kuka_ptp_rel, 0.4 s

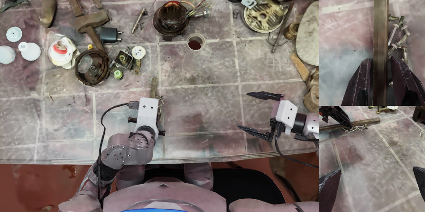R joints -15 -84 57 17 70 -43 63, 213 -216 109, 30 85 -44, 94 -34 -1, 82. L joints -9 13 -30 -32 -77 64 81, 215 35 14, 55 -9 -83, -14 -99 1, 20. Camera 153 2 701, 12 1 -99, 0 -100 -1

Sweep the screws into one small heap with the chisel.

L: PTP_REL {A1 -9.62, A2 20.59, A3 10.47, A4 -1.59, A5 -8.46, A6 15.01, A7 -28.40}
L: GRIP(0.0)
